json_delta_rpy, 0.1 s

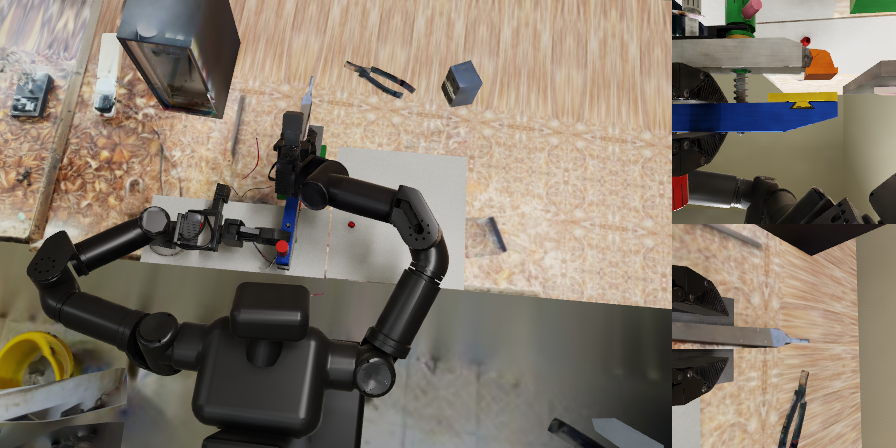R 596 26 152, 75 2 -66, 1 -100 -2, 43. L 297 20 147, 3 -100 -1, 1 -1 100, 26. Camera -20 -146 1445, 28 3 -96, 13 -99 0

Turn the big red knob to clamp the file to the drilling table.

{"right": {"position": {"x": -2.6, "y": 0.0, "z": 5.2}, "grip": 0.42}, "left": {"grip": 0.00}}
